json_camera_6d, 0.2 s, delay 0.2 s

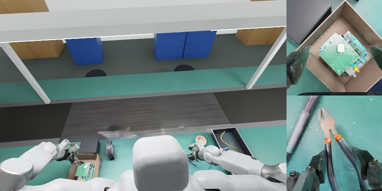R 351 468 1140, -20 41 89, 83 -41 37, 42. L -433 433 1020, 26 47 85, 71 50 -50, 88. Camera 1228, -2 -69 -73
{"right": {"position": [0.351, 0.468, 1.140], "rotation": [-0.514, -0.816, 0.263, 0.835, -0.406, 0.371], "gripper": 0.042}, "left": {"position": [-0.433, 0.433, 1.020], "rotation": [0.654, -0.730, 0.200, 0.710, 0.500, -0.496], "gripper": 0.088}}

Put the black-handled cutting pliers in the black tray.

{"right": {"position": [0.451, 0.445, 1.108], "rotation": [-0.563, -0.790, 0.242, 0.801, -0.451, 0.393], "gripper": 0.000}, "left": {"position": [-0.433, 0.433, 1.020], "rotation": [0.655, -0.729, 0.200, 0.709, 0.501, -0.496], "gripper": 0.088}}
